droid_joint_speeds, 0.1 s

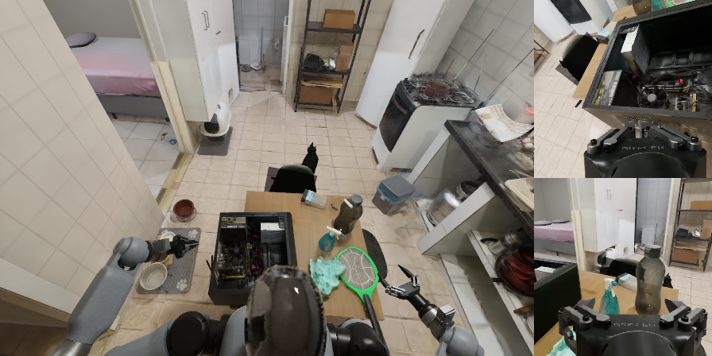R joints -116 64 97 116 40 -20 -64, 297 -456 310, 88 38 -28, 39 -92 0, 102. L joints 150 -28 -114 -123 -32 12 58, 358 351 294, 52 -47 -72, -85 -35 -39, 8. Camera -89 33 1241, 67 3 -74, 6 -100 2

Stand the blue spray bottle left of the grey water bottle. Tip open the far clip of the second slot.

[-0.01, 0.00, 0.00, 0.00, 0.01, 0.01, 0.01, 0.00, -0.01, 0.15, 0.00, 0.01, 0.10, -0.02, 0.06, 0.93]
